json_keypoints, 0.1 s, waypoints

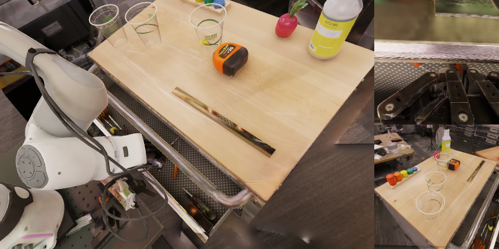R 344 -79 -106, 50 4 -87, -8 100 0, 8. Camera 320 -372 451, 20 46 -86, 71 -68 -20
{"arm": {"points": [283.9, -84.1, -2.1, 344.9, -93.1, -105.9, 342.7, -65.2, -105.9]}}

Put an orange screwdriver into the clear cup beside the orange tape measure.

{"arm": {"points": [274.6, -99.3, 9.5, 335.6, -104.6, -94.2, 333.9, -84.3, -94.2]}}
